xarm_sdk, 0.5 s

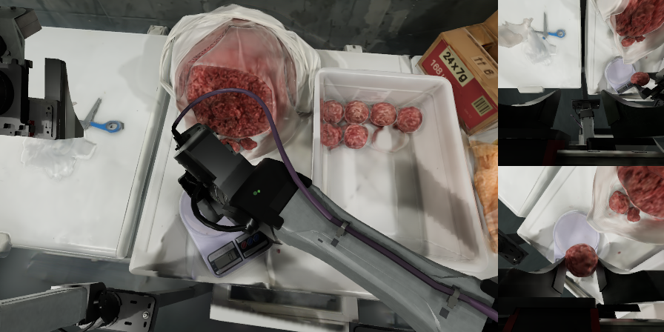R 243 91 143, 33 40 -85, 74 -67 -3, 57. L 273 349 310, 47 -2 -88, -1 -100 2, 87. Camera 93 18 691, 37 5 -93, 13 -99 0
right.set_servo_cartesian([242.6, 91.3, 143.1, -178.0, -31.5, 46.9])
right.set_gripper_position(552)
left.set_servo_cartesian([272.7, 348.9, 309.7, 178.7, -27.9, 0.1])
left.set_gripper_position(850)

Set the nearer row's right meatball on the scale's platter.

right.set_servo_cartesian([250.5, 126.7, 102.3, -178.8, -33.4, 45.5])
right.set_gripper_position(508)
left.set_servo_cartesian([272.6, 348.8, 309.8, 178.7, -27.9, 0.1])
